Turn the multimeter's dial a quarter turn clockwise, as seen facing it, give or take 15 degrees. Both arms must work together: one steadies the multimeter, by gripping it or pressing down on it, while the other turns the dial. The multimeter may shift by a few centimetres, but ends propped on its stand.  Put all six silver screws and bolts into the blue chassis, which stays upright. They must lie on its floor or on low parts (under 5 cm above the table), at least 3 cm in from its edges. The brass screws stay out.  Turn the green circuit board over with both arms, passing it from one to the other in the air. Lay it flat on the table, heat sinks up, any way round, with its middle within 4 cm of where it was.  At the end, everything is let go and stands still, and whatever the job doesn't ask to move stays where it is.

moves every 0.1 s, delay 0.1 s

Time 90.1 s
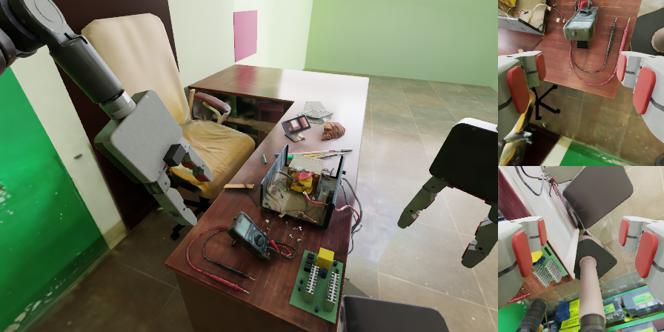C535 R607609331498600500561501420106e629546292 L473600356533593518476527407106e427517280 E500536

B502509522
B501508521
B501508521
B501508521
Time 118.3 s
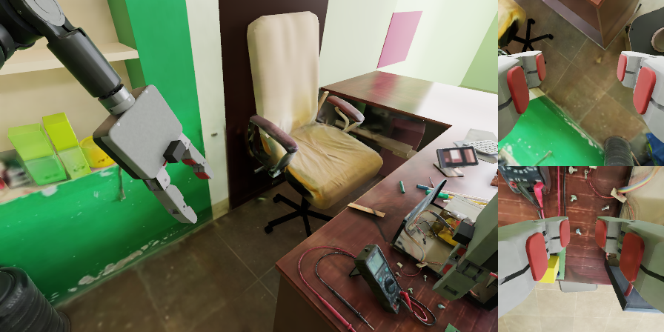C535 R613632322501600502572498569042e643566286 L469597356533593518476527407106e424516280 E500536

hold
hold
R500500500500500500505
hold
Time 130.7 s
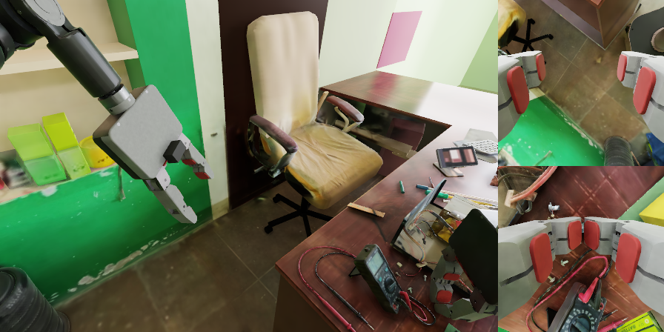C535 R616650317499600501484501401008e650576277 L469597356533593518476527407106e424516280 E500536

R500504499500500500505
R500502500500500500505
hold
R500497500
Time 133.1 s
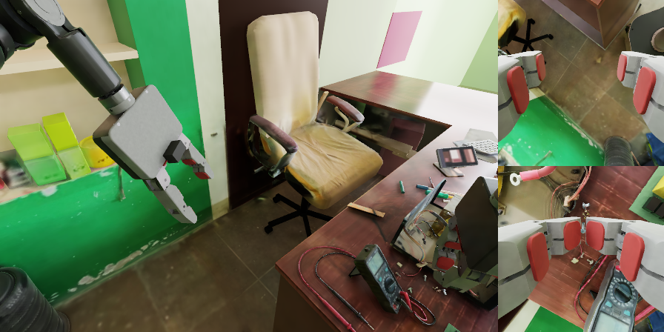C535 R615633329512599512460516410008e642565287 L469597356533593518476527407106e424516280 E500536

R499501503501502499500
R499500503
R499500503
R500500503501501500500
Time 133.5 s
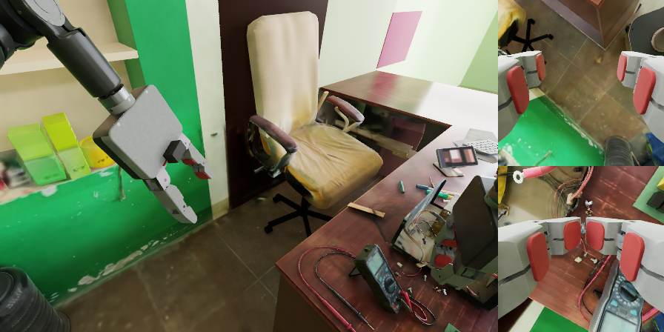C535 R615633330514598513458517411008e641565288 L469597356533593518476527407106e424516280 E500536

R500501503
R500498505503506497500
R499495507505512494500
R498497505503507497500
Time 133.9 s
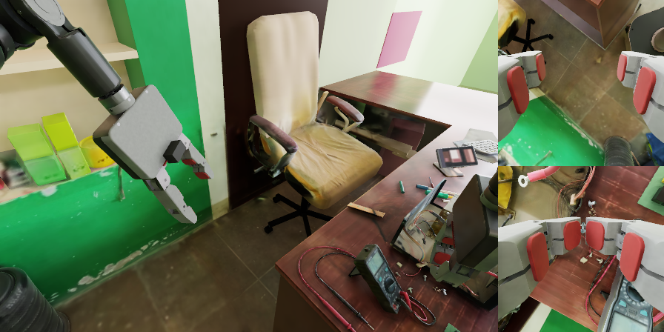C535 R615632332518597515452522415008e639565289 L469597356533593518476527407106e424516280 E500536

R498500501
hold
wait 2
R505501504
R510503507
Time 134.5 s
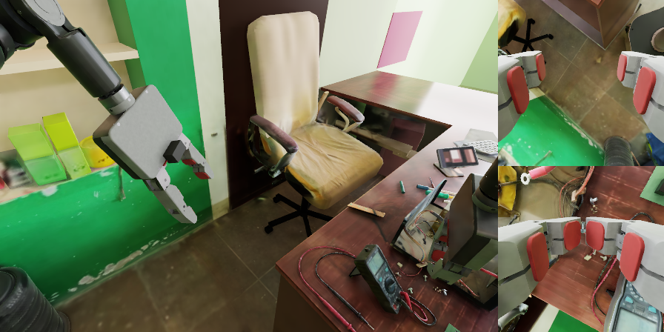C535 R615632333520597516450524417008e637565291 L469597356533593518476527407106e424516280 E500536

R511503508
R511503508
R511503508
R511503507
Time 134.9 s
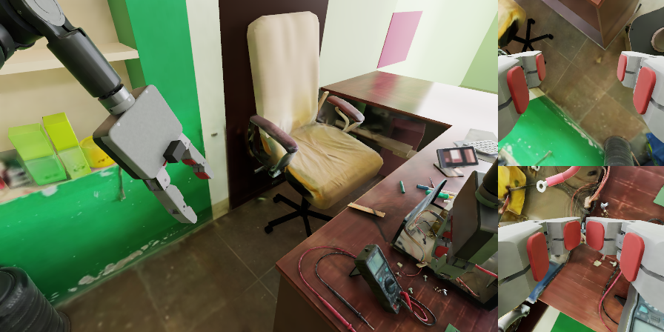C535 R620633336520597516450524417008e639565289 L469597356533593518476527407106e424516280 E500536

R511503507
R510503507
R510503507
R510504507
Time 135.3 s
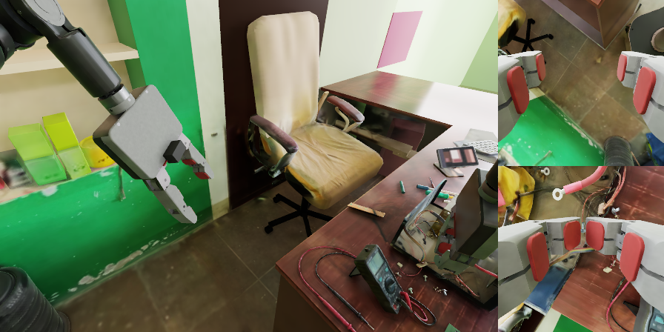C535 R624634339520597516450524417008e641565288 L469597356533593518476527407106e424516280 E500536

R510505507e501506498
R511505507e501506498
R510505507
R510505507
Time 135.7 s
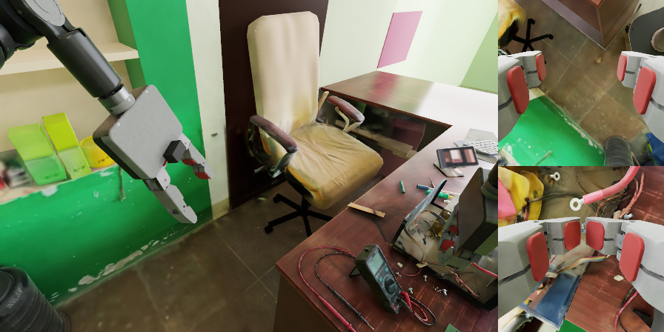C535 R629636343520597516450524417008e642566287 L469597356533593518476527407106e424516280 E500536

R510505507
R508508505
R506511504
R506513504
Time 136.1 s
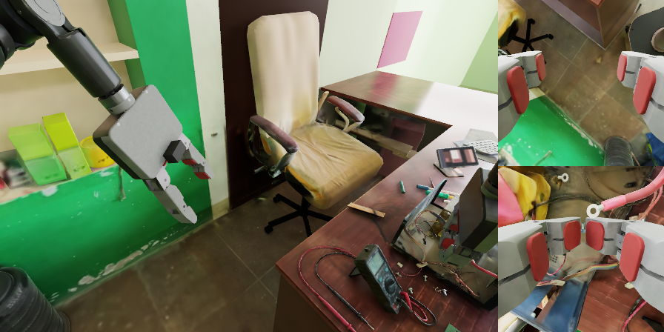C535 R632638346520597516450524417008e643567287 L469597356533593518476527407106e424516280 E500536

R506512503
R503508501500500500513
R500505500500500500513
R500502500500500500508
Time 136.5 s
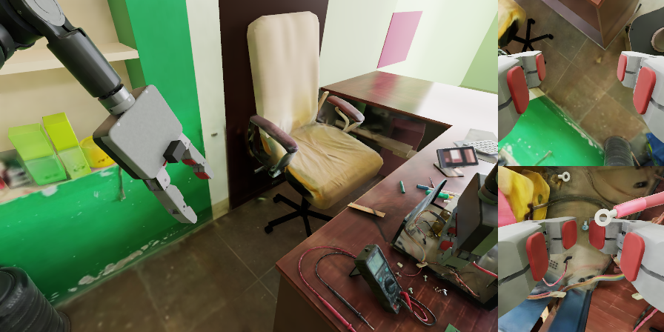C535 R634643347520597516450524417017e643568286 L469597356533593518476527407106e424516280 E500536

R500499500500500500509
R500496500
R500494500
R493485495
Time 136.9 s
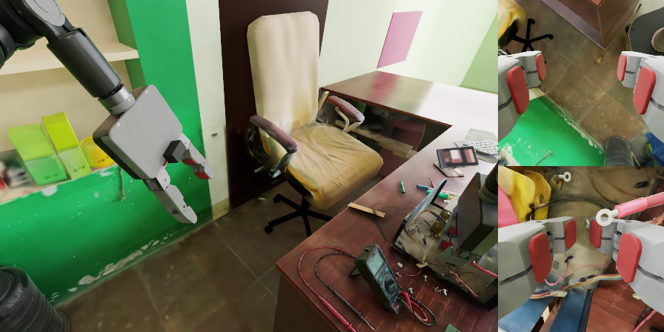C535 R634642347520597516450525417025e643568286 L469597356533593518476527407106e424516280 E500536

R485476490
R485484491
R488494493
R489497492
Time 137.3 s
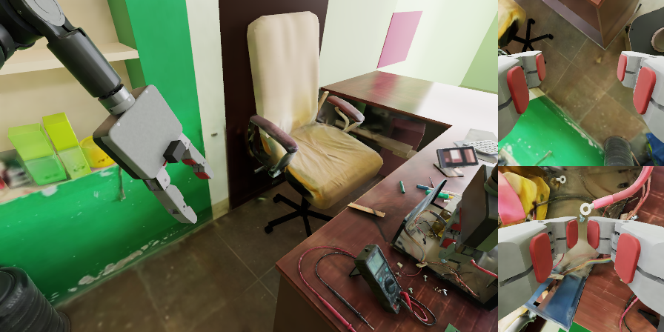C535 R630634343520597516449525418023e642565287 L469597356533593518476527407106e424516280 E500536

R489497493
R493499496
R493498496e495505503
R490497493
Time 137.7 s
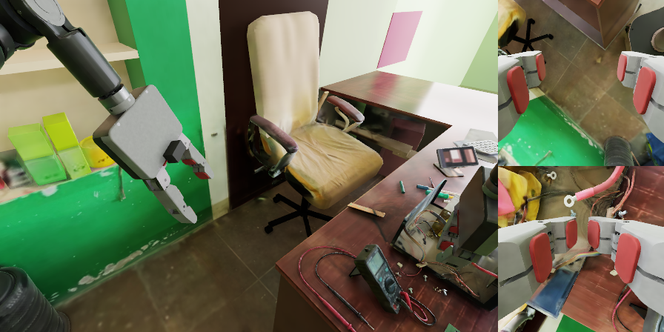C535 R626633340520597516449524417022e641566288 L469597356533593518476527407106e424516280 E500536

R487498492
R488498492
R493498495
R492499498499492499527
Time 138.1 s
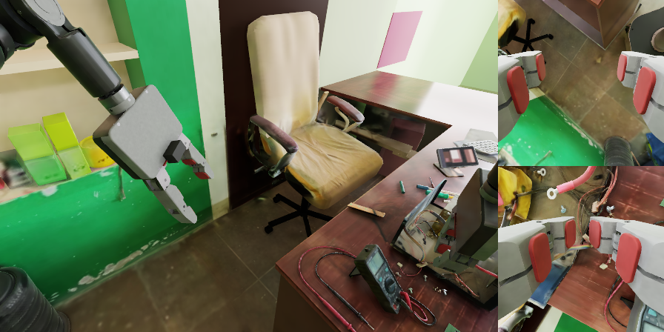C535 R622632337520597516449524418023e638567290 L469597356533593518476527407106e424516280 E500536

R487500499497485499528
R490500499497490499507
R491500499498490499500
R488500499497485499500
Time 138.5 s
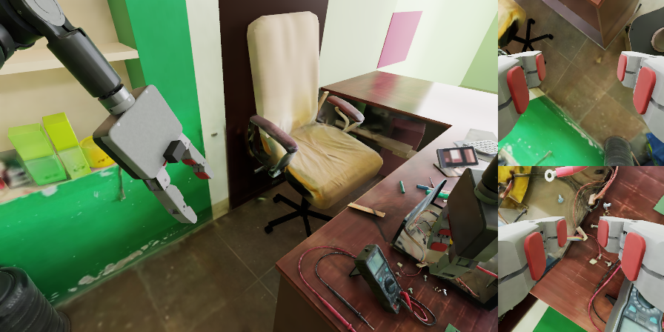C535 R618632336519597516463522410048e637566291 L469597356533593518476527407106e424516280 E500536

R492500499498490499505
R490499499498490499500
R487499498496486499500
R491500499498490499500
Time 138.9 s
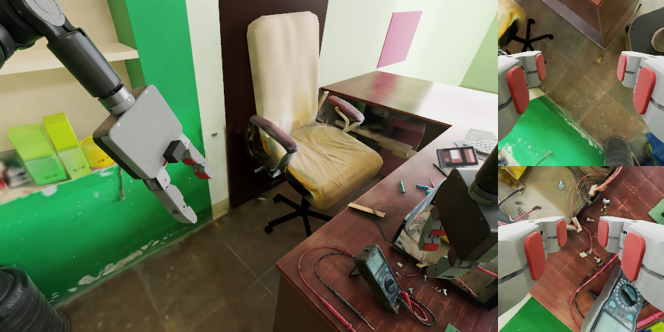C535 R613632336518597515482519403049e635565292 L469597356533593518476527407106e424516280 E500536

R491500499498490499500
R487500498496485499500
R491500499498490499500e491504504
R491500499498491499500e491505504
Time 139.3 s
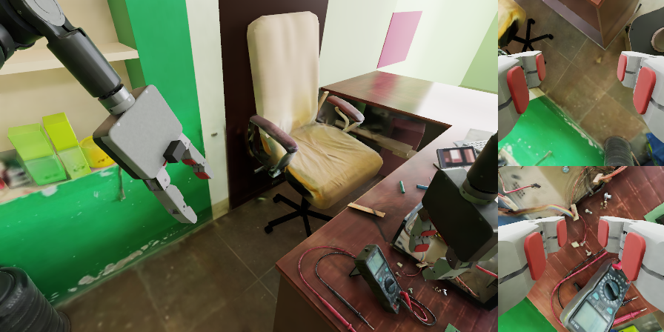C535 R609631335517597514500515401049e632564293 L469597356533593518476527407106e424516280 E500536

R489500498497487499500
R491500499498489499500
R491500499498491499500
R490500499498490499500
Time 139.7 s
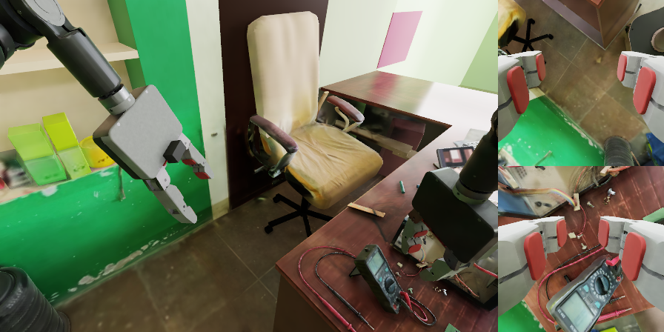C535 R605631334517598514516511402050e629565295 L469597356533593518476527407106e424516280 E500536

R491500499498490499500
R494500499498493500505
R494500500499495500500e492506503
R494501500499495499500e490507503
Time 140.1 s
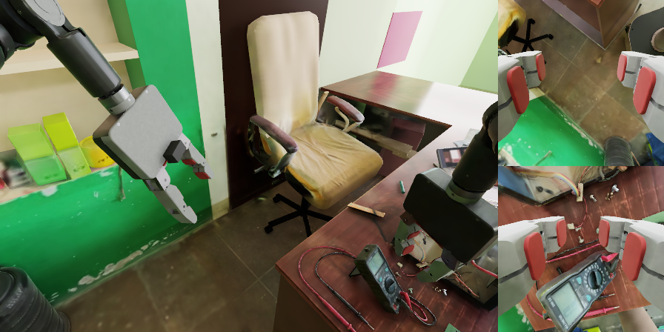C535 R602631334516598513529508405051e627564296 L469597356533593518476527407106e424516280 E500536

R493502499498495500500
R494502499499496500500
R495502499500497500500
R496501499499497500500
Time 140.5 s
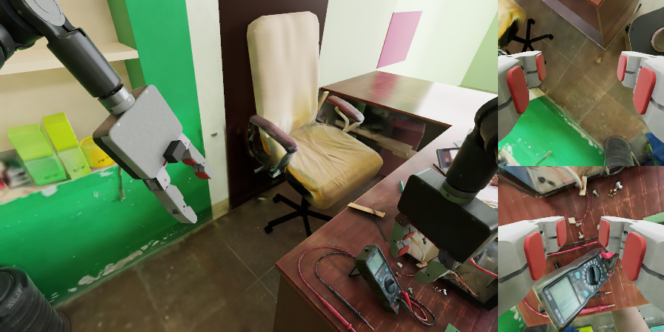C535 R599631334516598513535506406052e625566297 L469597356533593518476527407106e424516280 E500536

R496501500499497499500
R497501500500497499500
R497501500499497500500
R497501500e494506501
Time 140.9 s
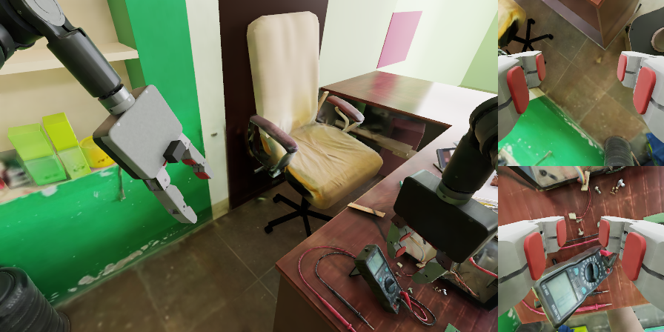C535 R598632333516598512539505408053e623566297 L469597356533593518476527407106e424516280 E500536

R497501499500498500500e493507501
R497501499
R495498500498492499500
R493496499496484499500
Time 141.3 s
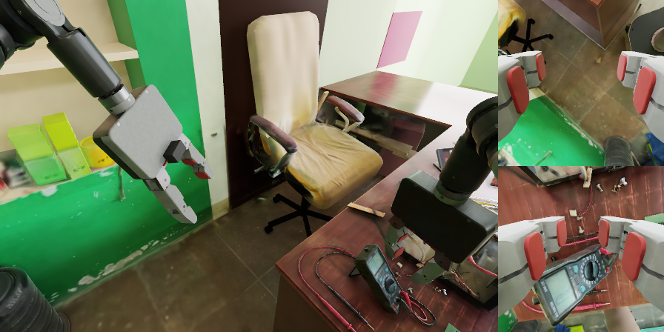C535 R596632333516598512544504410053e622567298 L469597356533593518476527407106e424516280 E500536

R495497499498490499500
hold
hold
hold
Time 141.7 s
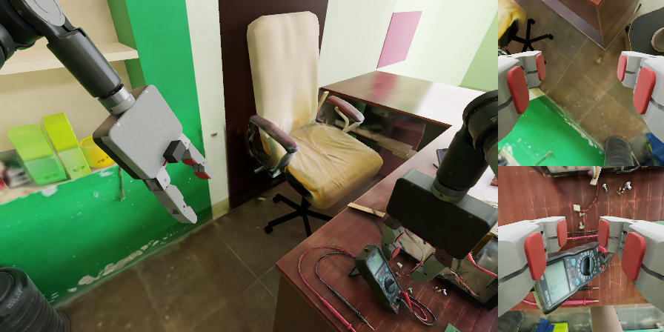C535 R595631333515598511554501416052e620565298 L469597356533593518476527407106e424516280 E500536

hold
hold
hold
hold
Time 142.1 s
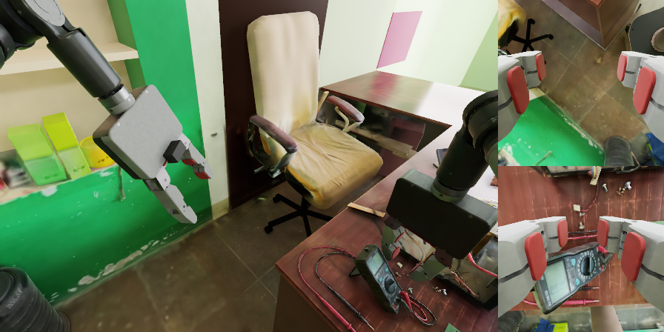C535 R595631333515598511554501416051e620565298 L469597356533593518476527407106e424516280 E500536

hold
hold
hold
hold
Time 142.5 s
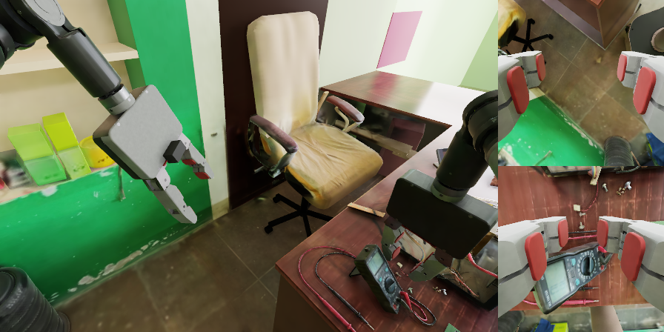C535 R595631333515598511554501416050e620565298 L469597356533593518476527407106e424516280 E500536

hold
hold
hold
hold
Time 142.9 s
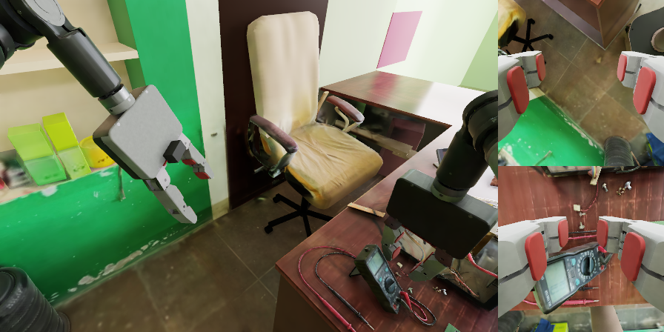C535 R595631333515598511554501416050e620565298 L469597356533593518476527407106e424516280 E500536

hold
hold
hold
R500501501500500501505
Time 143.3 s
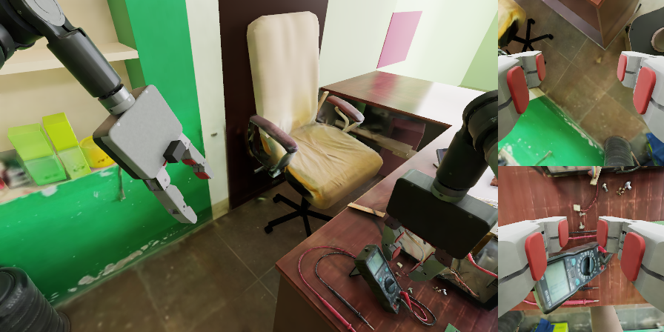C535 R595631333515598511554501416049e620565298 L469597356533593518476527407106e424516280 E500536

hold
hold
hold
R500500500500500500505
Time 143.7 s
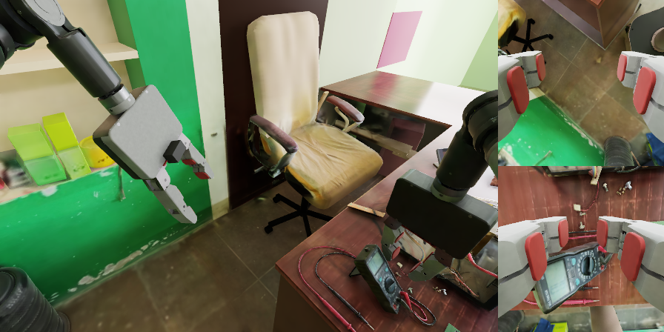C535 R595631333515598511554501416049e620565298 L469597356533593518476527407106e424516280 E500536

hold
hold
hold
hold
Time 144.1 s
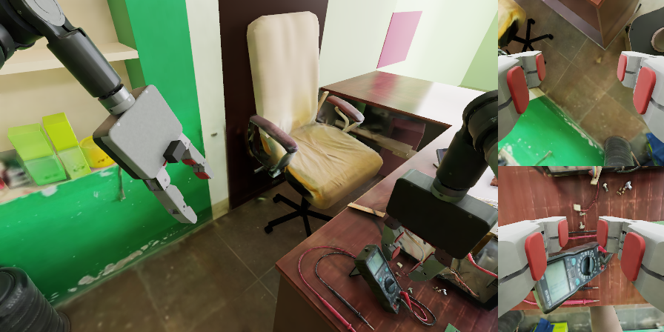C535 R595631333515598511554501416048e620565298 L469597356533593518476527407106e424516280 E500536

hold
hold
hold
hold
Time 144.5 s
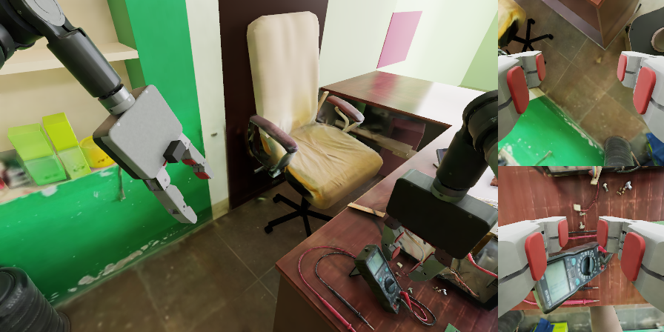C535 R595631333515598511554501416048e620565298 L469597356533593518476527407106e424516280 E500536

hold
hold
hold
hold
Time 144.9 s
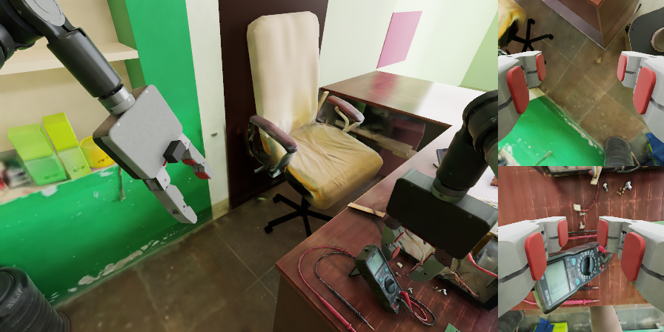C535 R595631333515598511554501416048e620565298 L469597356533593518476527407106e424516280 E500536

hold
hold
hold
hold
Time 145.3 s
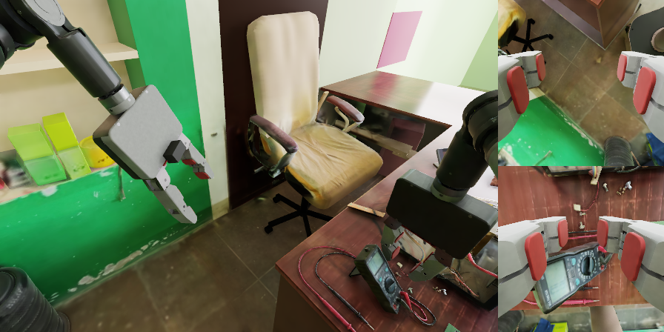C535 R595631333515598511554501416048e620565298 L469597356533593518476527407106e424516280 E500536

hold
hold
hold
hold
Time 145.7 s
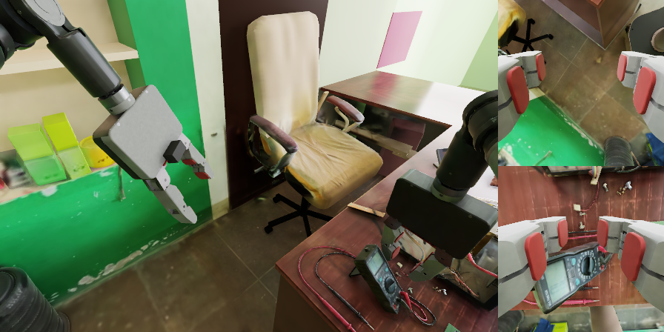C535 R595631333515598511554501416048e620565298 L469597356533593518476527407106e424516280 E500536

hold
hold
hold
hold
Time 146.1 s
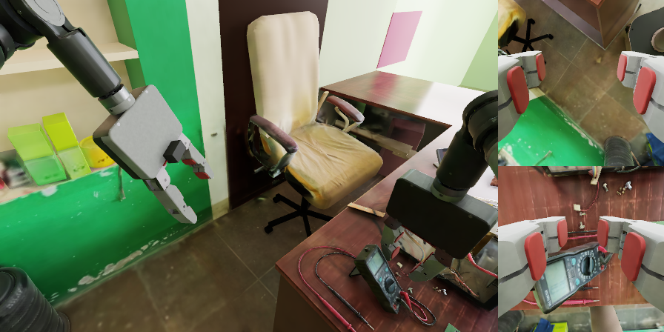C535 R595631333515598511554501416048e620565298 L469597356533593518476527407106e424516280 E500536

R500501500500500500505
hold
hold
hold
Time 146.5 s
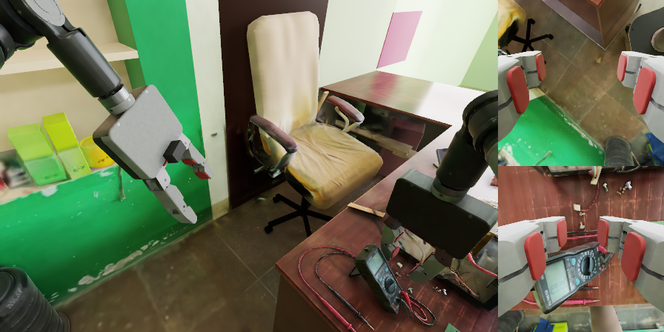C535 R595631333515598511554501416049e620565298 L469597356533593518476527407106e424516280 E500536

hold
hold
hold
hold
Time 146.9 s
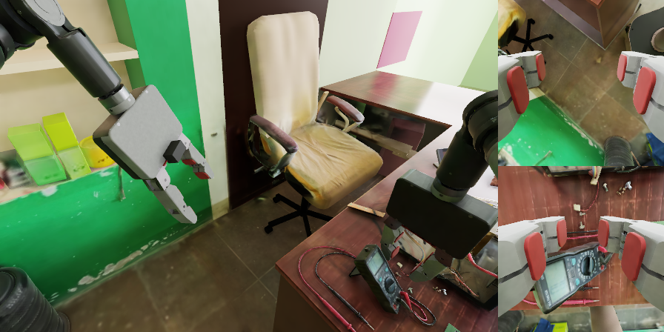C535 R595631333515598511554501416050e620565298 L469597356533593518476527407106e424516280 E500536

hold
hold
hold
hold
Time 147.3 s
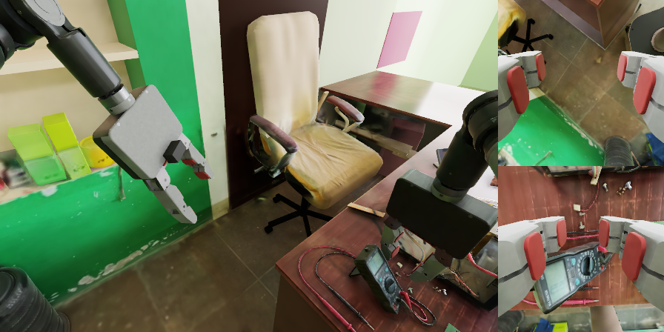C535 R595631333515598511554501416051e620565298 L469597356533593518476527407106e424516280 E500536

hold
R500500500500500500505
hold
hold
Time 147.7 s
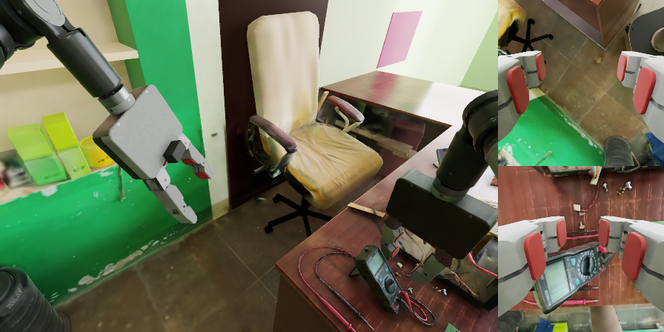C535 R595631333515598511554501416052e620565298 L469597356533593518476527407106e424516280 E500536

hold
hold
hold
hold
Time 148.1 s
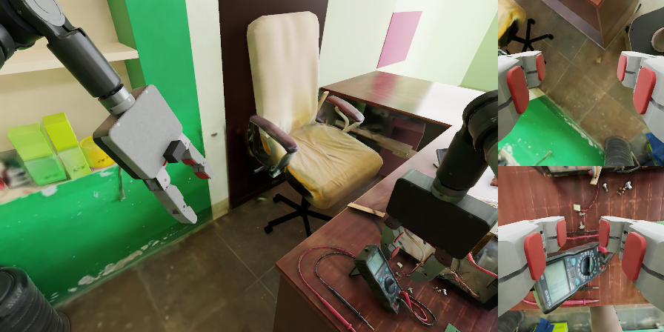C535 R595631333515598511554501416052e620565298 L469597356533593518476527407106e424516280 E500536

hold
hold
R499500500500500500505
hold
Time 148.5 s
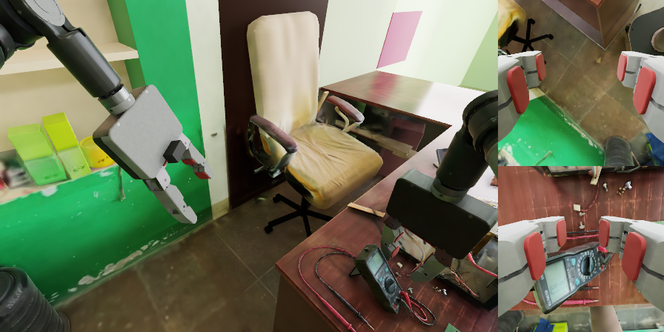C535 R595631333515598511554501416053e620565298 L469597356533593518476527407106e424516280 E500536

hold
hold
R500501500500500500505
hold
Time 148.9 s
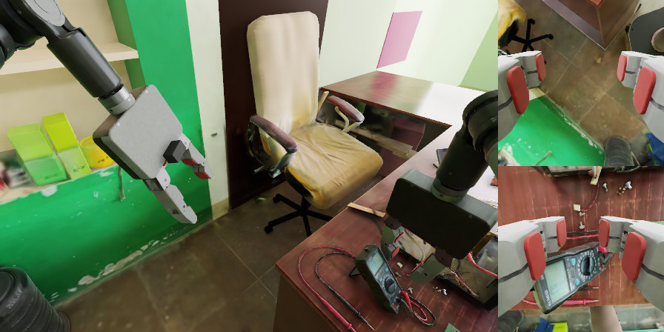C535 R595631333515598511554501416053e620565298 L469597356533593518476527407106e424516280 E500536

hold
hold
hold
hold
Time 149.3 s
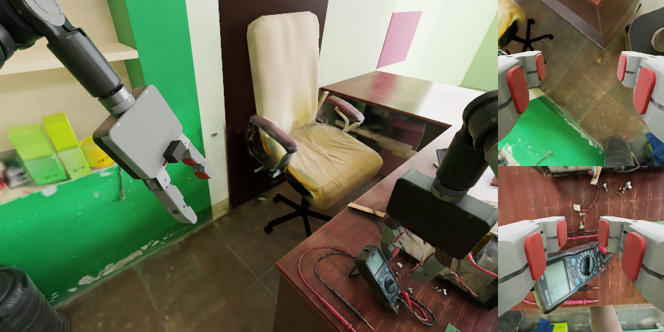C535 R595631333515598511554501416052e620565298 L469597356533593518476527407106e424516280 E500536

hold
hold
hold
hold
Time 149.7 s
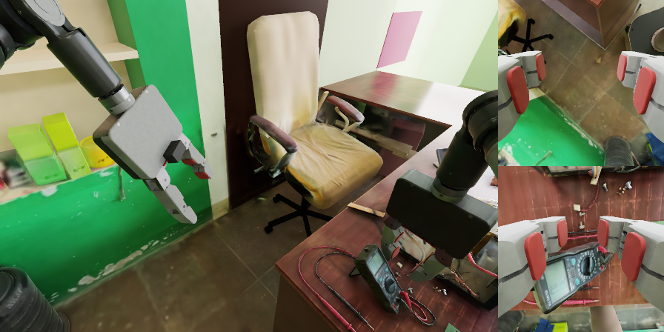C535 R595631333515598511554501416051e620565298 L469597356533593518476527407106e424516280 E500536

hold
hold
hold
hold
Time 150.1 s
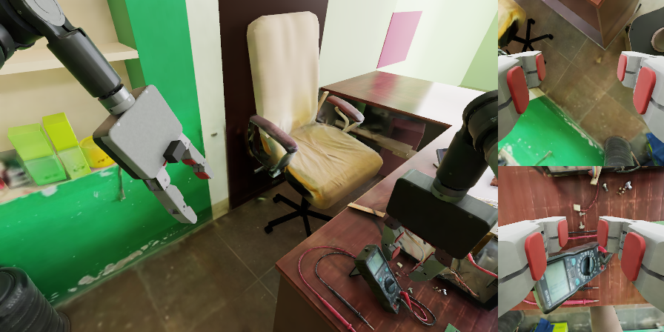C535 R595631333515598511554501416051e620565298 L469597356533593518476527407106e424516280 E500536

hold
hold
hold
R500500500500500500505
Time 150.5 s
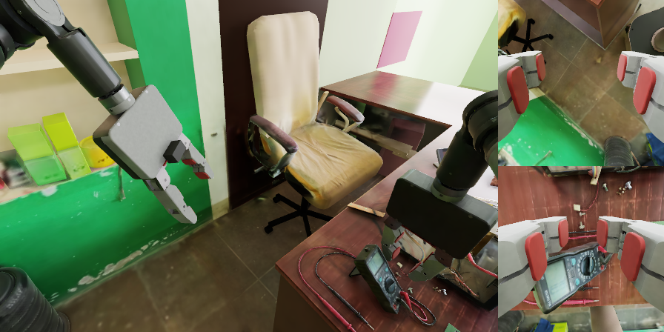C535 R595631333515598511554501416050e620565298 L469597356533593518476527407106e424516280 E500536

hold
hold
hold
R500500500500500500505
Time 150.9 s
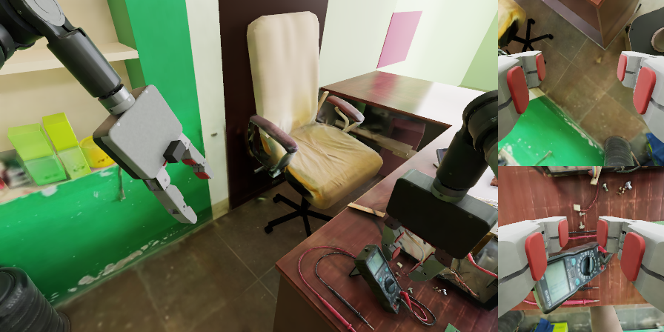C535 R595631333515598511554501416049e620565298 L469597356533593518476527407106e424516280 E500536

hold
hold
hold
hold
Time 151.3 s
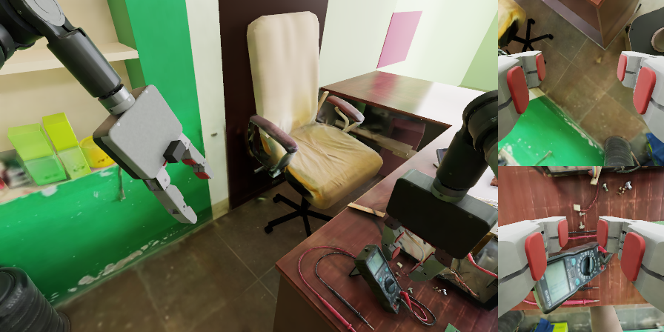C535 R595631333515598511554501416048e620565298 L469597356533593518476527407106e424516280 E500536

hold
hold
hold
hold
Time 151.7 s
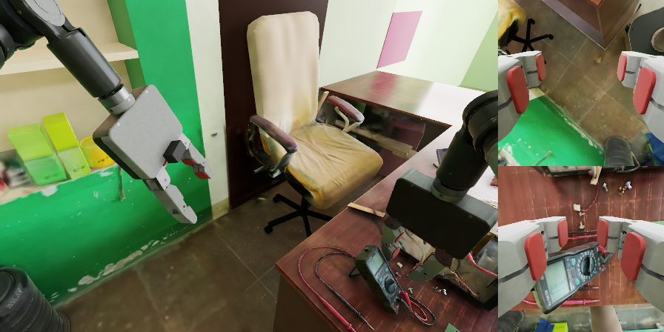C535 R595631333515598511554501416048e620565298 L469597356533593518476527407106e424516280 E500536

hold
hold
hold
hold
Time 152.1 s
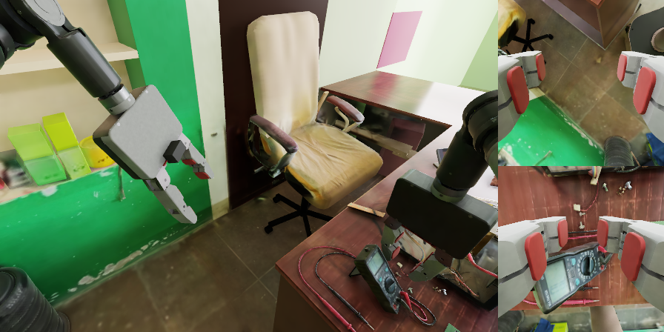C535 R595631333515598511554501416048e620565298 L469597356533593518476527407106e424516280 E500536

R500500501500500500505
hold
hold
hold
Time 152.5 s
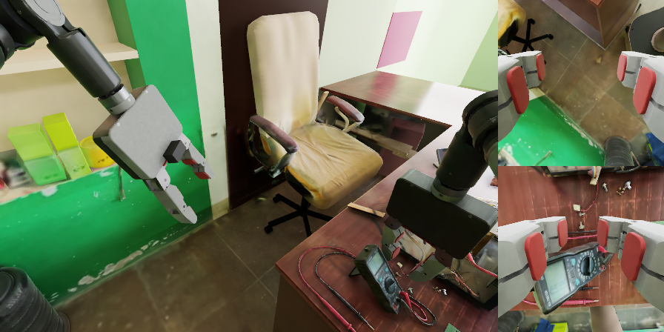C535 R595631333515598511554501416048e620565298 L469597356533593518476527407106e424516280 E500536

R500501500500500500505
hold
hold
hold
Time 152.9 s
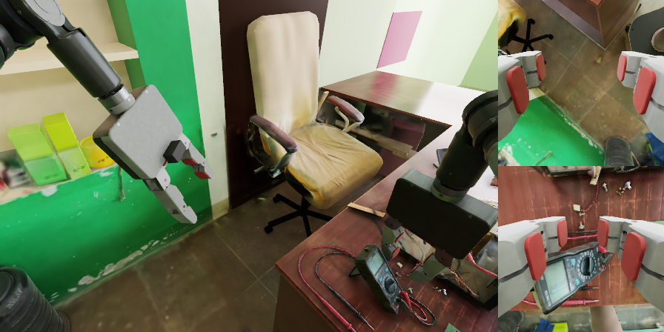C535 R595631333515598511554501416048e620565298 L469597356533593518476527407106e424516280 E500536

hold
hold
hold
hold
